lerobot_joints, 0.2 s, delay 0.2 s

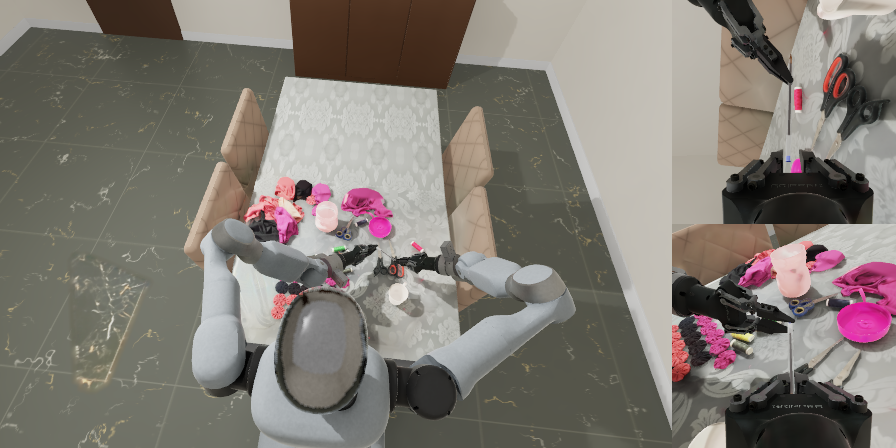R joints -144 -41 53 81 97 15 -39, 511 -221 92, 29 75 -60, 82 -52 -25, 7. L joints -13 -70 104 -88 -15 16 -32, 558 -137 90, 59 -74 -32, -27 19 -94, 20. Camera -128 -18 1318, 54 3 -84, 10 -99 3
{"right_j1.pos": -143.6, "right_j2.pos": -41.1, "right_j3.pos": 53.3, "right_j4.pos": 81.4, "right_j5.pos": 97.1, "right_j6.pos": 14.9, "right_j7.pos": -39.1, "right_grip.pos": 6, "left_j1.pos": -12.8, "left_j2.pos": -69.8, "left_j3.pos": 104.2, "left_j4.pos": -87.7, "left_j5.pos": -14.8, "left_j6.pos": 16.0, "left_j7.pos": -32.3, "left_grip.pos": 19}

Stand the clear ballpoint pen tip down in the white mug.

{"right_j1.pos": -143.6, "right_j2.pos": -41.0, "right_j3.pos": 53.2, "right_j4.pos": 81.4, "right_j5.pos": 97.0, "right_j6.pos": 14.9, "right_j7.pos": -39.1, "right_grip.pos": 0, "left_j1.pos": -12.3, "left_j2.pos": -70.9, "left_j3.pos": 103.7, "left_j4.pos": -87.5, "left_j5.pos": -14.9, "left_j6.pos": 15.6, "left_j7.pos": -32.1, "left_grip.pos": 20}
